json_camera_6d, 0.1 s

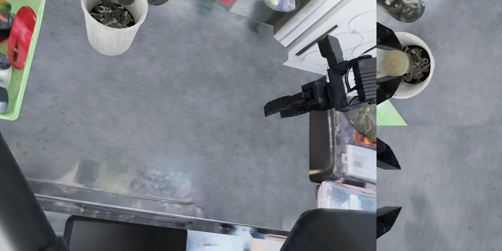R 230 -36 857, -58 25 78, 81 7 58, 59. L -128 -284 659, -31 27 91, -65 64 -41, 42. Camera 780, 30 -26 -92
{"right": {"position": [0.230, -0.036, 0.857], "rotation": [-0.090, -0.966, 0.244, 0.813, 0.071, 0.578], "gripper": 0.059}, "left": {"position": [-0.128, -0.284, 0.659], "rotation": [0.693, 0.721, 0.024, -0.652, 0.641, -0.405], "gripper": 0.042}}

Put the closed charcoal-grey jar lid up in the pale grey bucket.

{"right": {"position": [0.230, -0.036, 0.857], "rotation": [-0.090, -0.966, 0.244, 0.813, 0.071, 0.578], "gripper": 0.059}, "left": {"position": [-0.135, -0.286, 0.663], "rotation": [0.687, 0.726, 0.017, -0.659, 0.634, -0.405], "gripper": 0.000}}
